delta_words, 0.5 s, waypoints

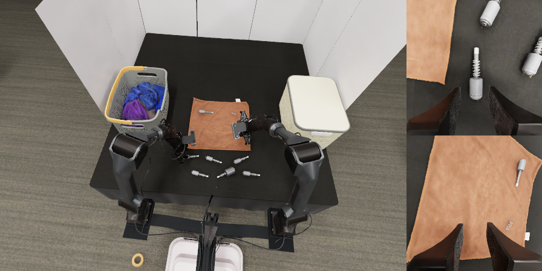R 178 929 605, -37 84 39, -15 -47 87, 29. L -84 978 497, 29 96 3, 11 0 -99, 36. Camera 1031, 0 85 52, 100 0 0

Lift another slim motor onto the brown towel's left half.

R up 1 near 1 tipaway 1 tipright 1 open 1 L down 5 near 5 tipnear 1 open 1
